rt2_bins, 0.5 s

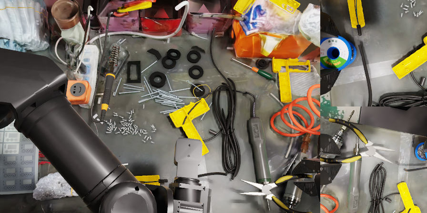R 240 -289 132, 7 20 -98, 98 16 10, 16. L 179 -31 68, 3 0 -100, -8 -100 0, 57. Camera 161 22 749, 35 2 -94, 5 -100 0

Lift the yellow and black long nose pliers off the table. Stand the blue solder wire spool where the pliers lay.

0 128 128 128 128 128 128 255 133 121 123 128 127 135 216
